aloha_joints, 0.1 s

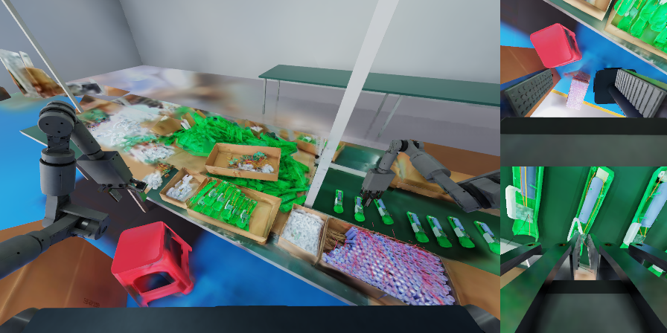R joints -56 58 90 -43 43 92 -8, 574 -582 68, -13 -1 -99, -7 -100 2, 10. L joints 37 80 -91 -110 -54 148 -54, 432 416 295, 2 -2 -100, -3 -100 2, 81. Torso joints 154. Base. Camera 56 0 774, 75 0 -66, -1 -100 -1
[0.652, 1.403, -1.585, -1.925, -0.937, 2.592, -0.948, 1.00, -0.986, 1.010, 1.576, -0.744, 0.754, 1.614, -0.142, 0.13, 0.154, 0.000, 0.000, 0.000]

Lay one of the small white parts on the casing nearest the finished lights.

[0.652, 1.403, -1.585, -1.925, -0.937, 2.592, -0.948, 1.00, -0.943, 1.038, 1.556, -0.639, 0.730, 1.580, -0.218, 0.11, 0.154, 0.000, 0.000, 0.001]
